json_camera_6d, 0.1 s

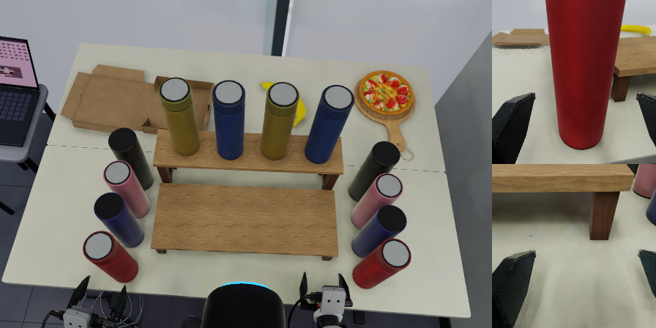R 186 276 988, 2 -71 70, 100 4 1, 81. L -311 269 898, 24 -84 49, 97 22 -9, 81. Camera 1029, 2 -45 -89
{"right": {"position": [0.186, 0.276, 0.988], "rotation": [0.037, -0.698, -0.715, 0.999, 0.042, 0.010], "gripper": 0.081}, "left": {"position": [-0.311, 0.269, 0.898], "rotation": [0.031, -0.494, -0.869, 0.970, 0.225, -0.093], "gripper": 0.081}}

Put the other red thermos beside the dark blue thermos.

{"right": {"position": [0.180, 0.277, 0.985], "rotation": [0.034, -0.698, -0.716, 0.999, 0.034, 0.015], "gripper": 0.081}, "left": {"position": [-0.314, 0.273, 0.894], "rotation": [0.029, -0.497, -0.867, 0.973, 0.213, -0.090], "gripper": 0.082}}
